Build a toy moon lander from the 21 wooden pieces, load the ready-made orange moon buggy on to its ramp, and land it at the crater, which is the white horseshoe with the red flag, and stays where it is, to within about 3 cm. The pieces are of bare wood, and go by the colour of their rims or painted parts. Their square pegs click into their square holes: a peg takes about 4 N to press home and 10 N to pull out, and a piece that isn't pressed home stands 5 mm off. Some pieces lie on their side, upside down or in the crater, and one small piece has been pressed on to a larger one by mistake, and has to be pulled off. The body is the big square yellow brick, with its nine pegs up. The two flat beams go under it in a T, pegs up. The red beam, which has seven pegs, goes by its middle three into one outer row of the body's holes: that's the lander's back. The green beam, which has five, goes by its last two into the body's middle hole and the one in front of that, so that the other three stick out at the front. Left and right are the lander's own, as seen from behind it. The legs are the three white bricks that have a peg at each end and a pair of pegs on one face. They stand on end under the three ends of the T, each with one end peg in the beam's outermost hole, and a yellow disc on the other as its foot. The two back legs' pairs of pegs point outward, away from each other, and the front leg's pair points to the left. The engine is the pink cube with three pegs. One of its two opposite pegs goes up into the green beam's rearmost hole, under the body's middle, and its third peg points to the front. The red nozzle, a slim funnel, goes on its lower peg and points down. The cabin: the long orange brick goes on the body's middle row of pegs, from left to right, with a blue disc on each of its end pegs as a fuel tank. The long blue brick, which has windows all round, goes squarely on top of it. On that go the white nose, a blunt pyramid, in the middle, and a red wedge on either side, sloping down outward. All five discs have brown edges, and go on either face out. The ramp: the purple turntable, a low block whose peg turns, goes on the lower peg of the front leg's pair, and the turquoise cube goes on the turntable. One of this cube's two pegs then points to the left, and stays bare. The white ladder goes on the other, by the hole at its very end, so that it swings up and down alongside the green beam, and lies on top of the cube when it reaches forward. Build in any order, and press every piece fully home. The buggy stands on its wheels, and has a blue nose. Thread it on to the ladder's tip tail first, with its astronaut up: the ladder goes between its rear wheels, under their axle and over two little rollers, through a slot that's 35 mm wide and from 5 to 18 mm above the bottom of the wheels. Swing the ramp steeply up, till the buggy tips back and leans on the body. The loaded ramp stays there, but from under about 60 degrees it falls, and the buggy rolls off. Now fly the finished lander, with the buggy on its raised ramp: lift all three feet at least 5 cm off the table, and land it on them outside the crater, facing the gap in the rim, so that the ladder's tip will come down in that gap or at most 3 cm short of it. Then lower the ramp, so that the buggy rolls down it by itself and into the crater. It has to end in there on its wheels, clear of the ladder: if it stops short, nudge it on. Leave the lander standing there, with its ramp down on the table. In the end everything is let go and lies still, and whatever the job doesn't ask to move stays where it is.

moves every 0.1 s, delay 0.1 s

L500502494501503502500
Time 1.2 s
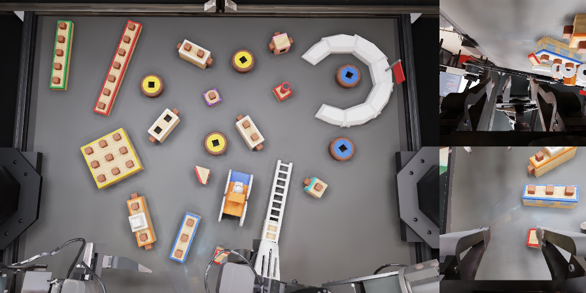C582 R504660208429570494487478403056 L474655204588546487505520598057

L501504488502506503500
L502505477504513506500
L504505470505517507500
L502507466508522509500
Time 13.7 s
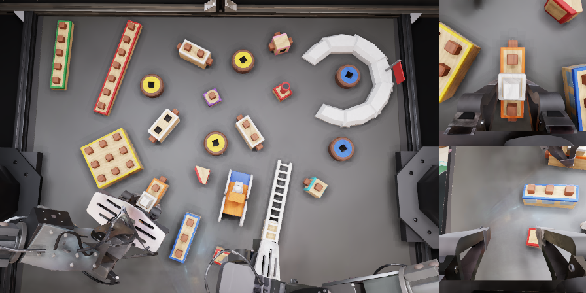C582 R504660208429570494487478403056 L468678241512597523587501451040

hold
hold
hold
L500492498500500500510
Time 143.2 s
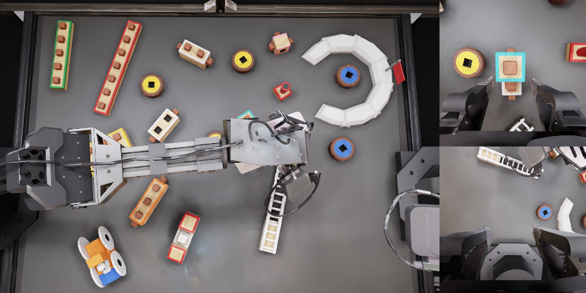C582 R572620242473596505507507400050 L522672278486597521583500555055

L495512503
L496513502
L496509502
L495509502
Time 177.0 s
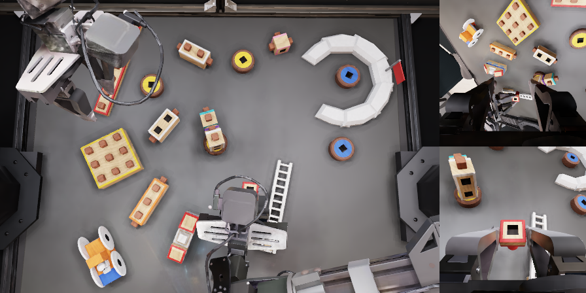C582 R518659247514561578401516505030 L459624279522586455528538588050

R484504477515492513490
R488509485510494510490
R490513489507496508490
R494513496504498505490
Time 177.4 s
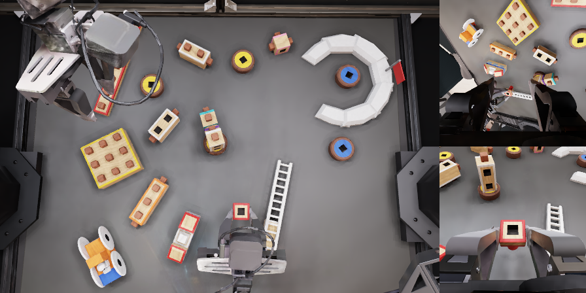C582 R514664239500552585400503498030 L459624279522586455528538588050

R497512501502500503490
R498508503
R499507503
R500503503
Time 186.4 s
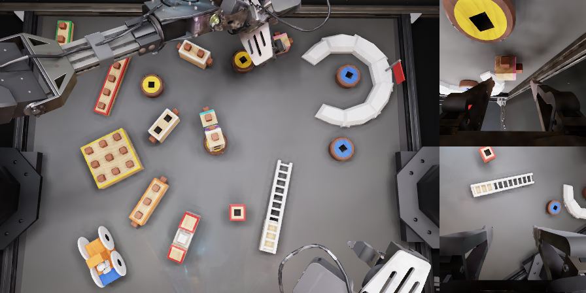C582 R549625225489593535457527414049 L537670333568570523470498595055

L504520497
L504520497
L502518496
L501517495
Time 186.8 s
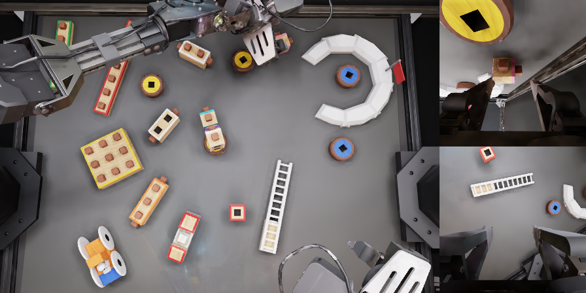C582 R549625225489593535457527414049 L538671334568570523470498595055

L501516494
L500517494
L500517494
L500512495
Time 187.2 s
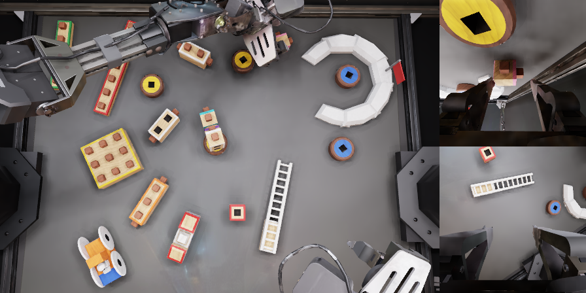C582 R549625225489593535457527414049 L538674333567571522470499595055

L499508498
L499503499
L499503499
L499502499
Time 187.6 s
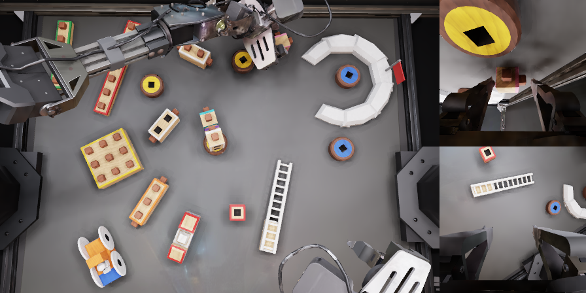C582 R549625225489593535457527414049 L538675333567571522470499595055

hold
hold
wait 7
L500500501500500500460
L500500501500500500460
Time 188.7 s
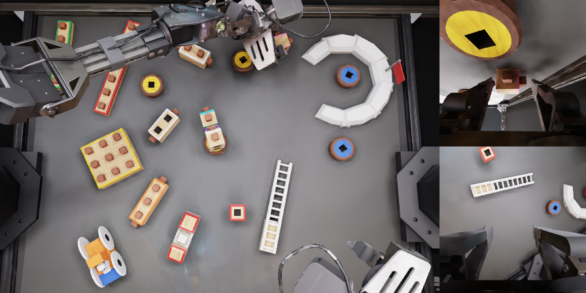C582 R549625225489593535457527414049 L538676333567571522470499595042

L501500500500500500460
L501500500500500500460
L501500500500500500460
L500500501500500500460
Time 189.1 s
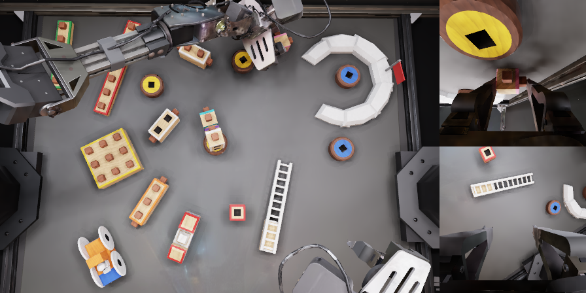C582 R549625225489593535457527414049 L538676333567571522470499595041

R504495499499497500500 L501490500
R508489499497494499500 L501483500
R516479499494488499500 L503473489502505502490
R522472500492483499500 L507463477504509504490
R529474499489477499500 L511461455508518510490
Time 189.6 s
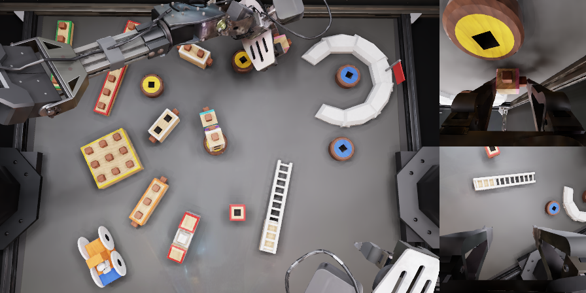C582 R553620224487595528471524407049 L537675329563575518474498597041

R536481499488473499500 L514462438512525513490
R534492499489475500500 L510470429514530516490
R528502500491479501500 L506475429515531517490
R520508499493484501500 L499474435516530517490
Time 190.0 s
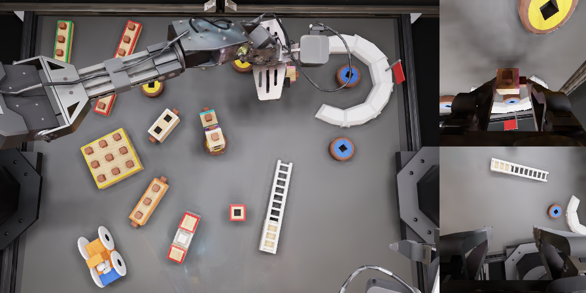C582 R564615224481597511501512401049 L541670305551586508510485598041

R516509499495488500500 L495473440516528517490
R509507500497494500500 L490471444517527517490
R505505500 L487470446517527518490
R502504500 L485471447518527518490
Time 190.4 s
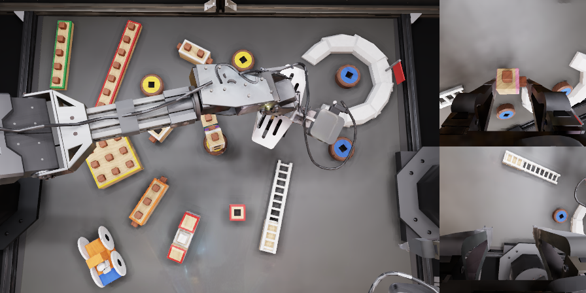C582 R567616224479598505511507401049 L537667284530595510549476584041

R502504500 L482472451519526518490
R502504500 L480474454520525518490
R502503500 L479476456521524517490
R501502500 L478477458522524517490
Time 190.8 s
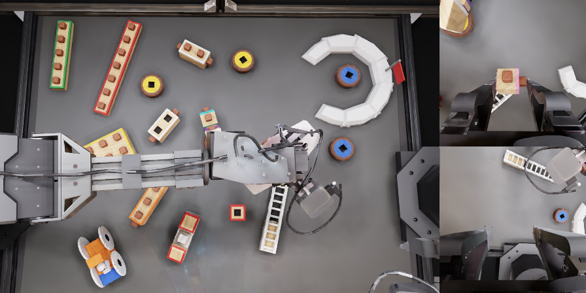C582 R568617224479598505512507401049 L530663266511596524579477557041

L477479459523524517490
L475481462523522517490
L475480465523521516490
L477479469521518514490
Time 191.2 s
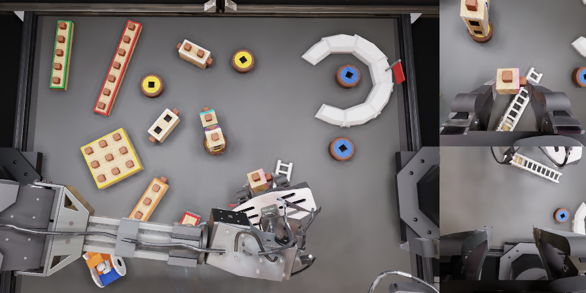C582 R568617224479598505512507401049 L523659250501588547596486526041

L480479473520516513490
L483482480518513510490
L485488483516511509490
L488498488513508507490
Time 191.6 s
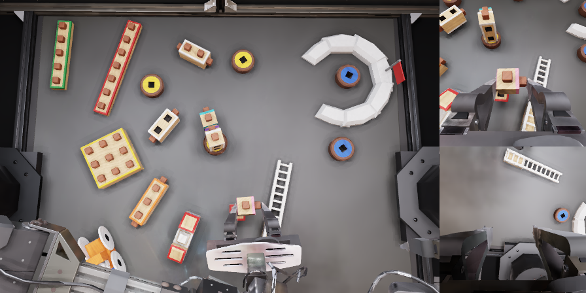C582 R568617224479598504512507401049 L517655239500576565600496504041

L491507492510505505490
L494514498507503504490
L496516503504501503490
L497514506
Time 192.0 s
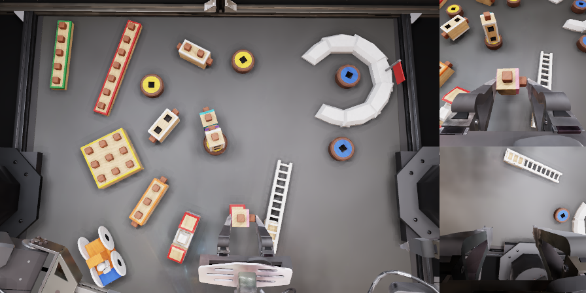C582 R568617224479598504512507401049 L516658236501572570600500499041

L498510506
L498506506
L498503506
L498502506
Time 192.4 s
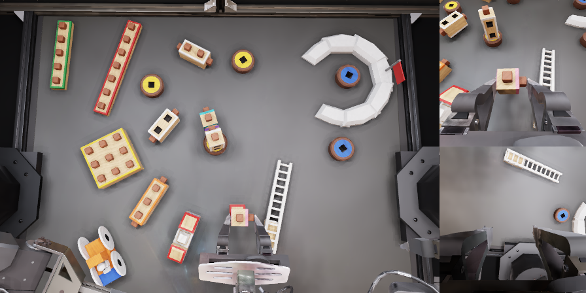C582 R568617224479598504512507401049 L516660236501572570600500499041

L498502506
L498501506
L498501506
L498501505
L499500503
L499500503
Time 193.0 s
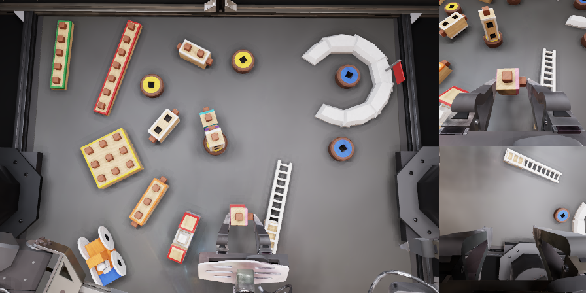C582 R568617224479598504512507401049 L516660237500571571600501499041

L499500503
L500500502
hold
hold
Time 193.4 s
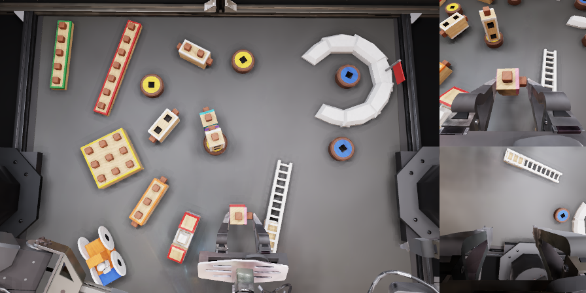C582 R568617224479598504512507401049 L515661237500571571600501500041

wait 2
L501500502
L502500504
L502500504
L502500502
hold
L501501498500502501490
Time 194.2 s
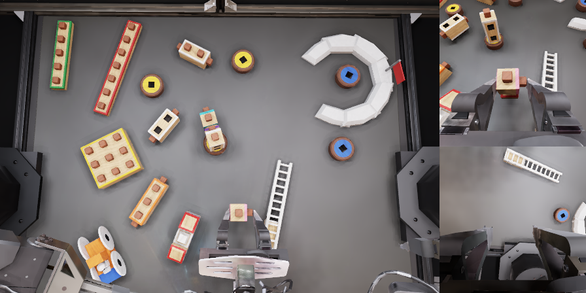C582 R568617224479598505512507401049 L515661239499570571600501500041

L501502499
L501505499
L500506500501501502490
L498507500
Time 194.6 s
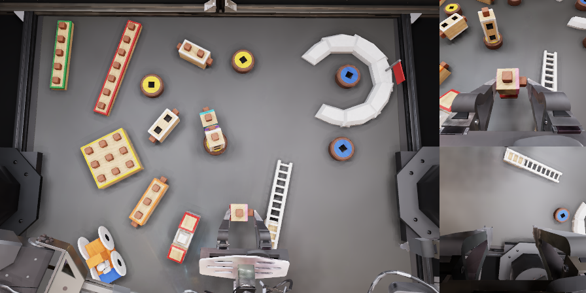C582 R568617224479598505512507401049 L516662239499570571600501500041

L499505499
L499504499
L500504497
L499505498
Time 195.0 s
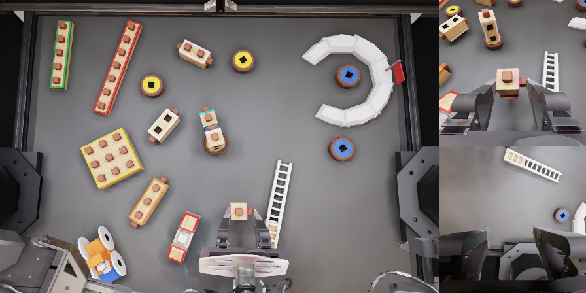C582 R568617224479598505512507401049 L516662239499569572600502500041

L499504498
L499505497
L500505498
L500504497
L500503498
L500504498
L500504498
L499504498
L500503498
L499504498
L500499497498500499490
L501494497
L500495494498500498490
L500495492
L500495492
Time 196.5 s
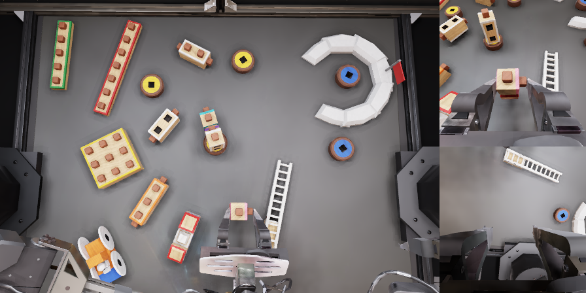C582 R568617224479598505512507401049 L516662239499569572600502499041

L500495493
L500495493
L500496494
L500498493499501499490
L500501494
L499502494
L499503495499501500490
L498504495
L499504494
L498503495
L498503494
L498503495
L498504494
L498504495
L498503494
L498504495
L499503494
L498503494
L498503494
L498503495
L499498494
L500494494498500498490
L499495493
L500495492499501499490
L499495493
L500495494
L500495495
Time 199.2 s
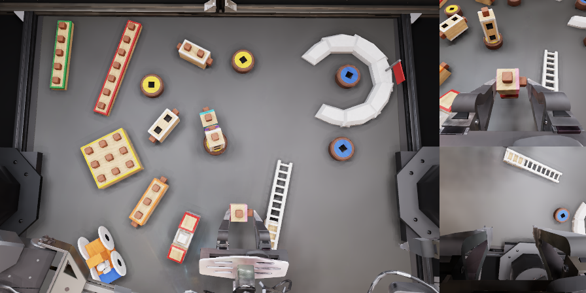C582 R568617224479598505512507401049 L515662238499569572600502499041

L499497494
L499498494
L499501495500501500490
L499502495
L499504495
L499504495
L499504495
L498503495
L498504496
L498503496
L498503496
L498504495
L498504495
L498503495
L498503495
L498504495
L498503496
L499503495
L500501498
L500499501500500500490
L499498501
L499497501
L500497500
L499498501
L500497500
L500497501
L500497501
L500497501
L500497500
L500497501
L500497501
L500497501
L500497501
L500498500
hold
L500495501
L500493500
L501495500
L502497501499500499490
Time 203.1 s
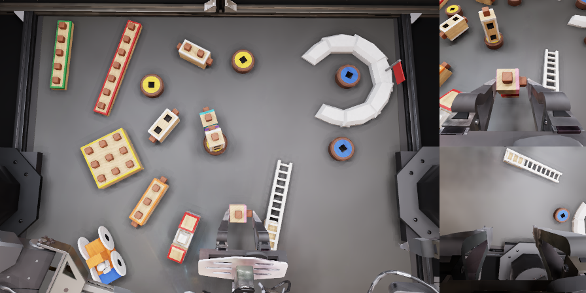C582 R568617224479598505512507401050 L515662238499570572600503499041

L502497501
L501497500
L501497500
L502497501
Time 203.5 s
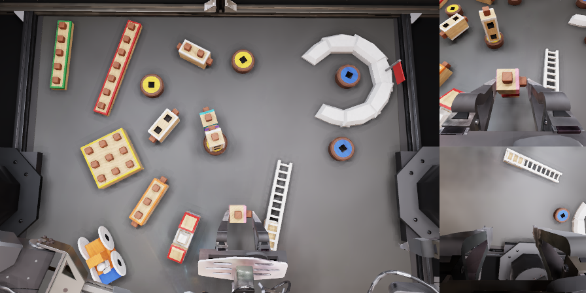C582 R568617224479598505512507401050 L515662238499570571600503499041

L502496501
L501497501
L501497500
L501497500
L501497500
L501498501
hold
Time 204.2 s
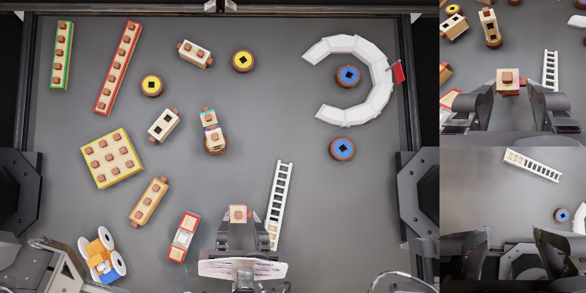C582 R568617224479598505512507401050 L515661238499570571600502499041

hold
hold
L502500500499501499490
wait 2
L499501501
L499502501
